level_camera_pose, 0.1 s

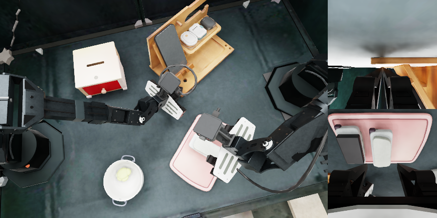R 113 556 74, -32 93 18, -53 -1 -85, 54. L 28 637 284, 62 48 62, -71 -1 71, 0. Camera 665, -4 95 32, 100 5 0
R528639268468593518447499415054 L507659321562548562429499571000

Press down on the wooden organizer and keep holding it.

R528639268468593518447499415055 L506663322560549563429498570000
